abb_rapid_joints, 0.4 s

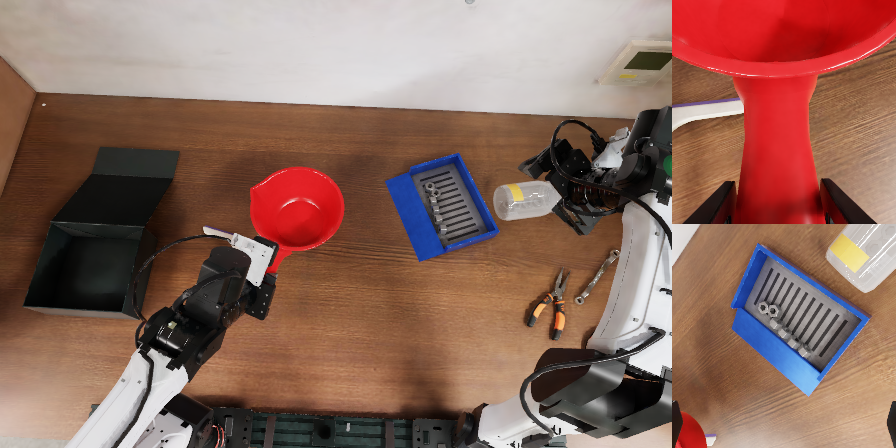R joints -21 104 112 -77 -23 23, 404 -333 274, 45 23 -86, -53 -71 -47, 95. L joints -23 58 38 -30 0 -3, 265 137 149, 58 -25 -77, -36 -93 3, 38. Camera 59 0 901, 38 1 -92, 5 -100 1
T_ROB_R: MoveAbsJ [-21.1,104.2,112.0,-76.6,-22.5,23.5], vmax, fine, tool0;
T_ROB_R: g_MoveTo 94.8;
T_ROB_L: MoveAbsJ [-23.0,58.4,38.4,-30.3,0.1,-2.8], vmax, fine, tool0;
T_ROB_L: g_MoveTo 38.5;

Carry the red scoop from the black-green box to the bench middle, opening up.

T_ROB_R: MoveAbsJ [-20.4,114.6,121.5,-79.3,-17.4,33.1], vmax, fine, tool0;
T_ROB_L: MoveAbsJ [-31.4,65.6,36.5,-20.6,-2.5,-3.7], vmax, fine, tool0;
T_ROB_L: g_MoveTo 0.0;
